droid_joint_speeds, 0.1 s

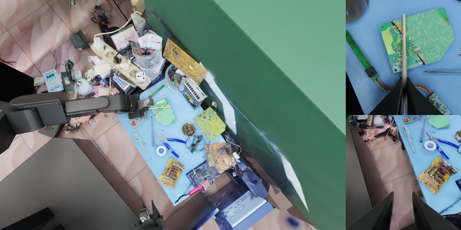R joints 5 47 14 -109 -42 41 45, 289 -203 112, 28 62 -73, 91 -42 0, 31. L joints 36 -21 -51 65 39 -6 -48, 535 109 15, 42 -31 -85, -60 -80 0, 7. Camera 505 -105 933, 11 12 -99, 74 -67 0

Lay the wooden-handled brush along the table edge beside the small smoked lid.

[0.00, 0.00, 0.00, 0.00, 0.00, 0.00, 0.00, 0.68, 0.05, -0.06, 0.01, 0.21, -0.02, 0.10, -0.09, 1.00]
